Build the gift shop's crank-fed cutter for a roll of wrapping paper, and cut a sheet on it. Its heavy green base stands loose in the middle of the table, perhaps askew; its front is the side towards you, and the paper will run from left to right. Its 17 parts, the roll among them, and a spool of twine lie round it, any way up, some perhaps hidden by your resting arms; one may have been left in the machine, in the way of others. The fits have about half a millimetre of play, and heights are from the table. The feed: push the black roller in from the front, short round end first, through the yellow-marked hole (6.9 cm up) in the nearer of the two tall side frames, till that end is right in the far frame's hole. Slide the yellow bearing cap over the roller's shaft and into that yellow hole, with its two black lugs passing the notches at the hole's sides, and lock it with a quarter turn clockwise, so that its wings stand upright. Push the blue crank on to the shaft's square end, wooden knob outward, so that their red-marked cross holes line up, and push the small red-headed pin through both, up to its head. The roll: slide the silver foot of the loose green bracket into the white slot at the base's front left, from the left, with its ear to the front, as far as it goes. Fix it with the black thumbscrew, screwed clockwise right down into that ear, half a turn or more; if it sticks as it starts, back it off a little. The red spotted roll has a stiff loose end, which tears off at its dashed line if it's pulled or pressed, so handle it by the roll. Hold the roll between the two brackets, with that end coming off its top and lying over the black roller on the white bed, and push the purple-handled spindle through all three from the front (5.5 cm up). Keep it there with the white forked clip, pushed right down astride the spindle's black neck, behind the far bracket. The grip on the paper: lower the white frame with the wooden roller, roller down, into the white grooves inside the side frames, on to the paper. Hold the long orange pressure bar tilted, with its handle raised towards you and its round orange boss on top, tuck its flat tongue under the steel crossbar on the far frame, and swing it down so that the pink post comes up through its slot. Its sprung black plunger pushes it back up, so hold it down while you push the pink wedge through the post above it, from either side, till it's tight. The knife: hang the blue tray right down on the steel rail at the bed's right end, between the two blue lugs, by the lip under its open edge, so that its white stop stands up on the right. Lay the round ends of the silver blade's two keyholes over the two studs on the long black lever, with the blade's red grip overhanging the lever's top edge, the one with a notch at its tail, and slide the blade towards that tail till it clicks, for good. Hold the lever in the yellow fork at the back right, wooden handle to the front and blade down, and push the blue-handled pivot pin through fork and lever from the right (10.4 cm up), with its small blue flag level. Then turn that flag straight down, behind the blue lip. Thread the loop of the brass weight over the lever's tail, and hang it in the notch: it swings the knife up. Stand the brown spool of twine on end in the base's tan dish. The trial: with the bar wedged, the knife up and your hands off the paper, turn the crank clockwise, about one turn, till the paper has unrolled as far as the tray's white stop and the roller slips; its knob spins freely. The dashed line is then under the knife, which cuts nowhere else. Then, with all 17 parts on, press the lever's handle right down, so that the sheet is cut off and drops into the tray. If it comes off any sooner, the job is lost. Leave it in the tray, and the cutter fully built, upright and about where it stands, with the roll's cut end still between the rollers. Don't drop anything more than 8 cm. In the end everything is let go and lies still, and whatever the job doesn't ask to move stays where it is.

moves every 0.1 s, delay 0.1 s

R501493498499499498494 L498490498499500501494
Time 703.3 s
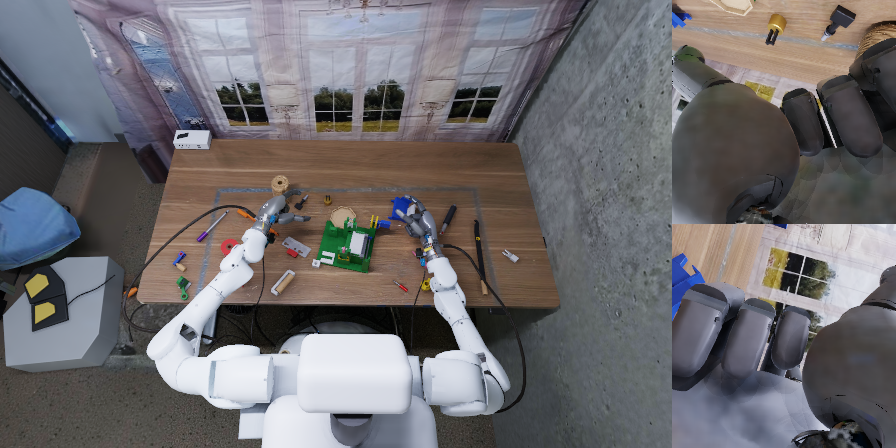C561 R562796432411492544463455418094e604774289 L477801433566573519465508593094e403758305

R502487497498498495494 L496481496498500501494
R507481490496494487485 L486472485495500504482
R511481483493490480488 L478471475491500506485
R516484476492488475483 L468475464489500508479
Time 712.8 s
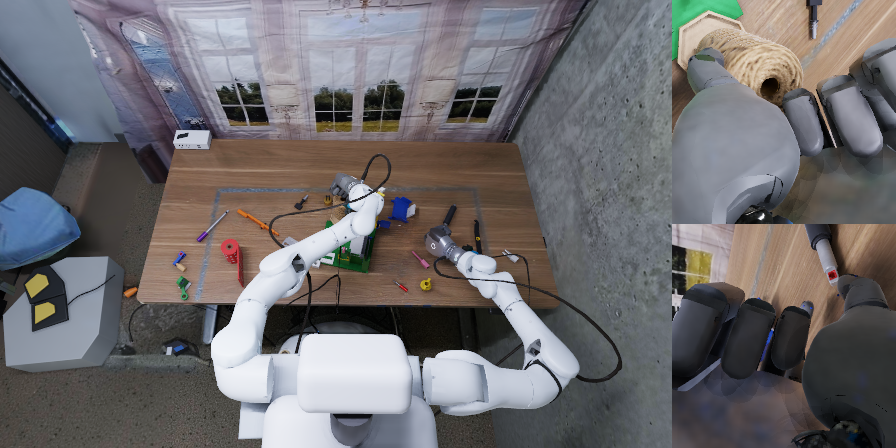C561 R602826421543550575583510446031e630745291 L511805442452586485471501596064e470745350

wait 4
L500503500
L500506500
L499505500
L499505500
L499506500
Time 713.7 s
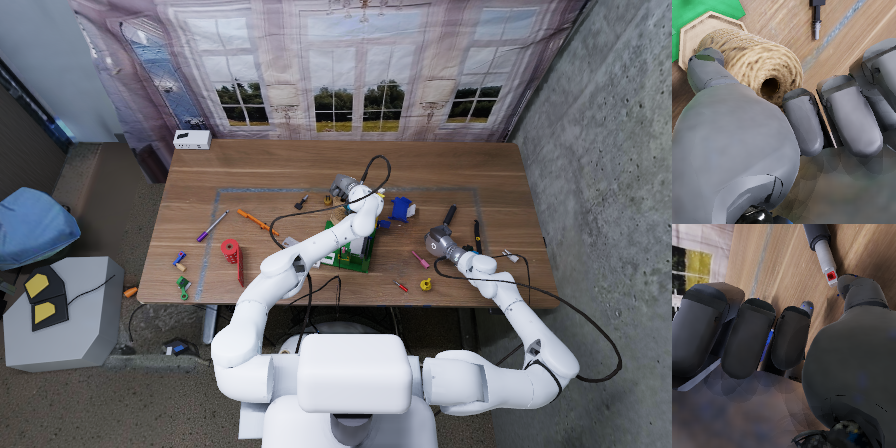C561 R603826421543550575583510445031e630745291 L511807442452586485471501596064e470746350

L500506499
L500506499499500499490
L500506500
L499505500
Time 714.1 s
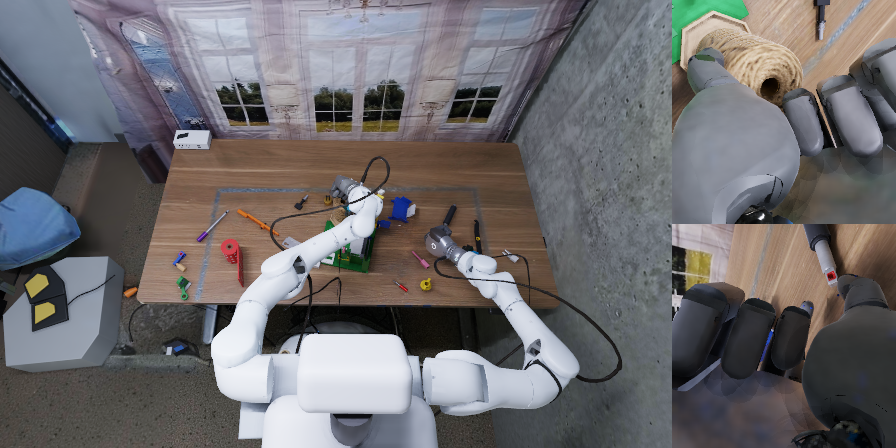C561 R603826421543550575583510445031e630745291 L512809442453587485471501596064e471746349

L499505499
L500504500e498497502
L500505500e498496503
L497502502
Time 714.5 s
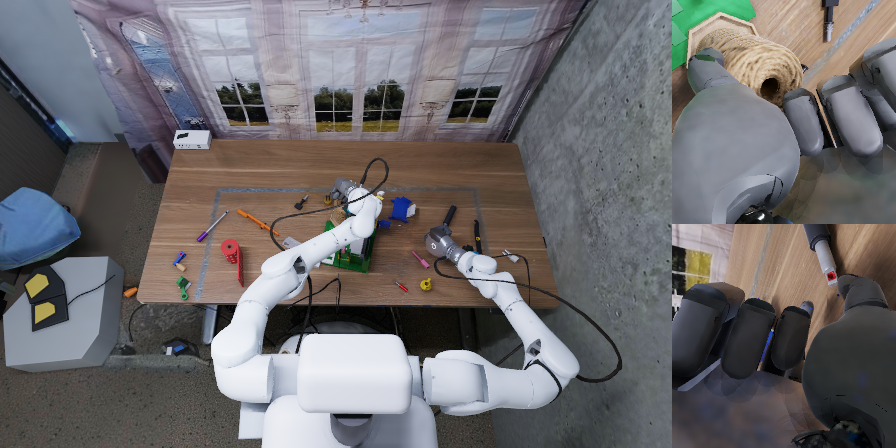C561 R603826421543550575583510445031e630745291 L512811441454587484471503596064e471746349

L496503503
L497504502
L498505500
L500500500
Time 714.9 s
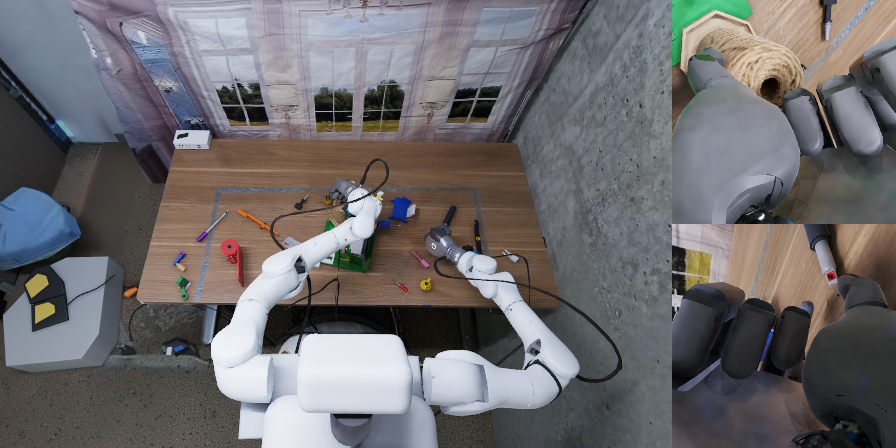C561 R603826421543550575583510445031e630745291 L511812442453587485471501596064e471746350

L500500500
hold
hold
hold
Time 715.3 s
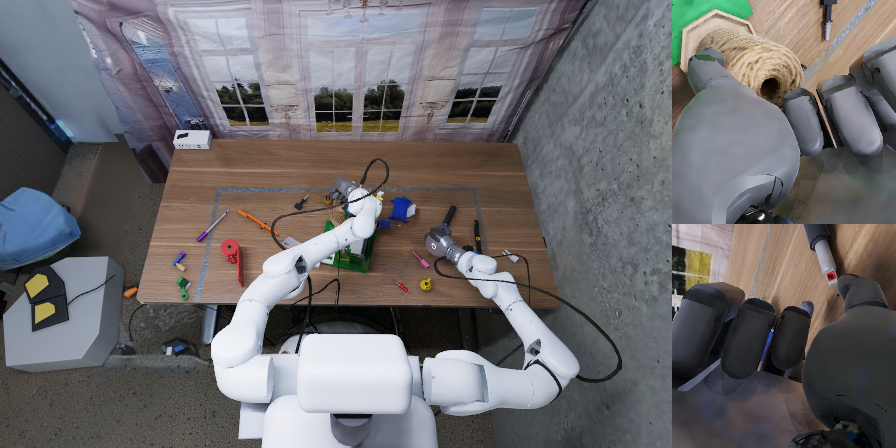C561 R603826421543550575583510445031e630745291 L512812442453587484471501596064e472746350

L500500500500500500520
L500500500500500500520
L500500500500500500517
hold
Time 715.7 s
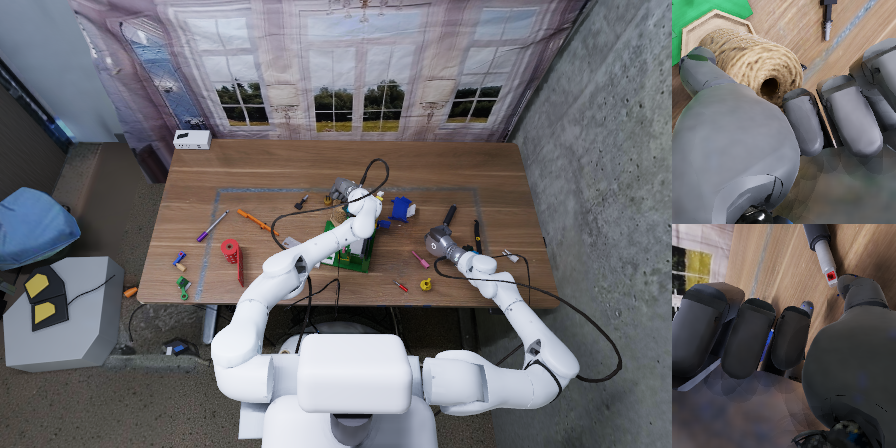C561 R603826421543550575583510445031e630745292 L512812442453587484471501596077e472746350

hold
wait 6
R503504505499497500500
R506507511499495500500
R509508515500496500500
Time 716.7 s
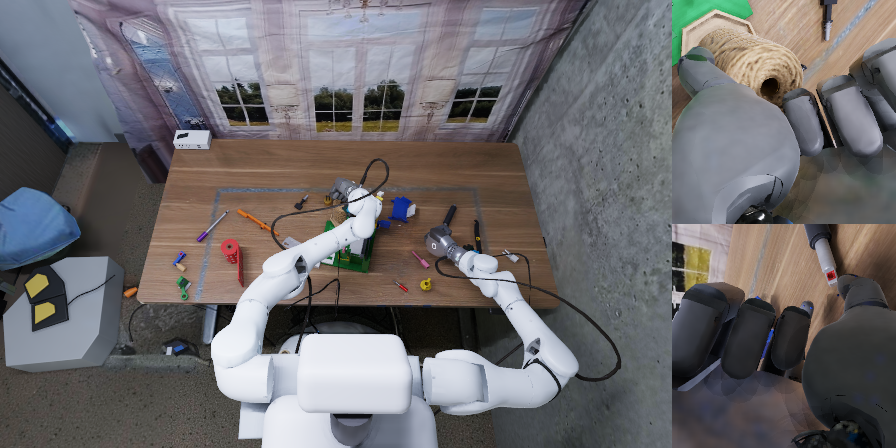C561 R603827421541551576585510448031e630746293 L512812442453587484471501596078e472746350

R506507514
R505506511
R503505509499499500500
R503505507
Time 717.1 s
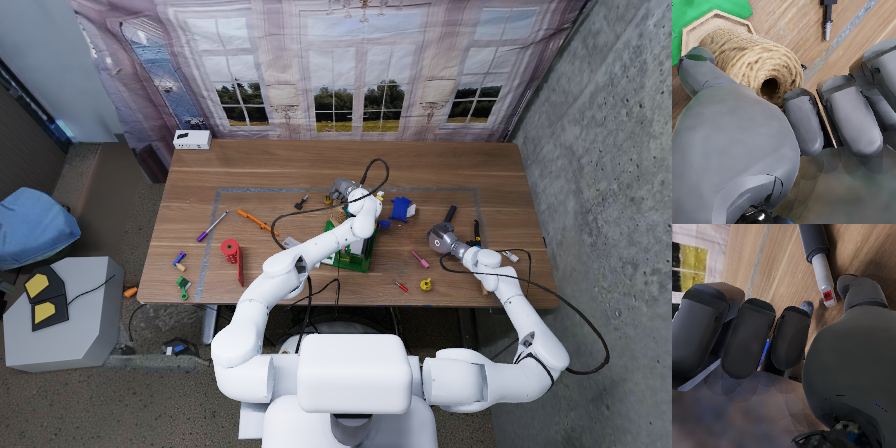C561 R606830426538551577586510451031e627749297 L512812442453587484471501596078e472746350

R502504507
R501504507
R501504506
R502504505
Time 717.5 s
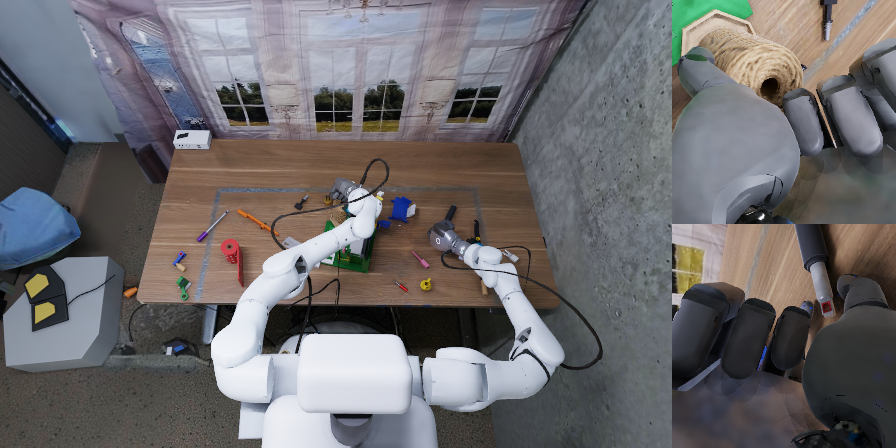C561 R607831429538551577587510451031e626750300 L512812442453587484471501596078e472746350

R501503503500499500470
R499502501500499500470
R499500500500500500491
R499500500500500500491
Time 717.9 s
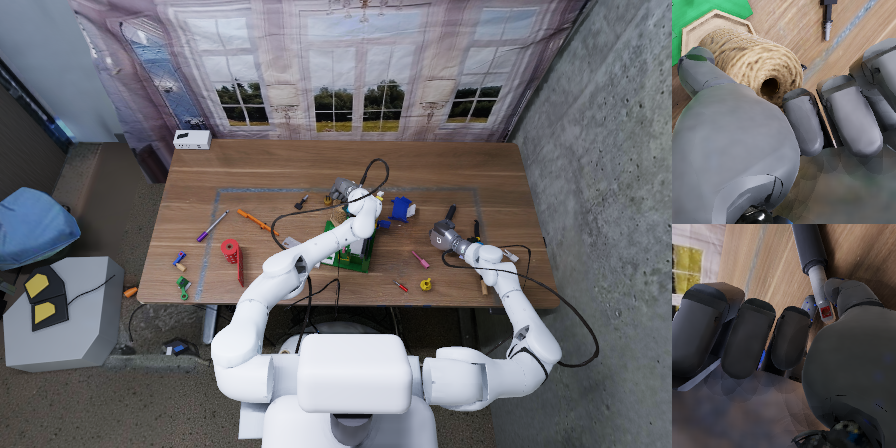C561 R608832430537551577587510451012e625750301 L512812442453587484471501596078e472745350

R499500500500500500491
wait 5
R499493500 L503493501
R499487500 L507487502
R497470494 L512472504501500499500
R494457488 L514462504500500498500
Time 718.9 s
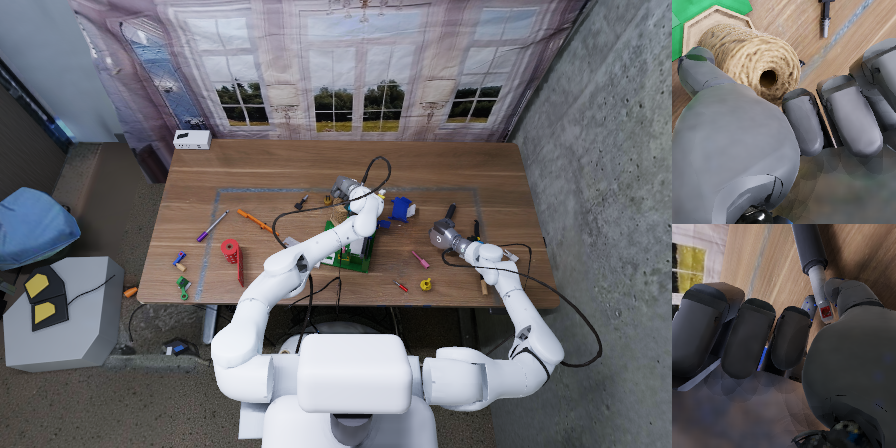C561 R607828429537552577587510451012e627748299 L513809442453587484471502596078e471744350

R480457470 L492458490501496489484
R469465455 L469460475501493481484
R457481442499498501491 L445473463501492479484e395498500
R455490439499497501491e511455474 L446480457501494479493e398494487
